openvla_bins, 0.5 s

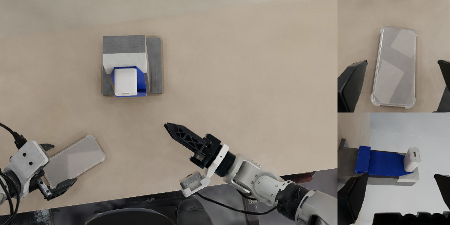R 4 29 831, -83 -56 3, 0 -5 -100, 80. L -215 103 878, 60 -23 77, 61 75 -26, 80. Camera 935, 0 -24 -97

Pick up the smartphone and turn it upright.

128 128 128 128 128 128 254 123 133 132 125 115 151 255
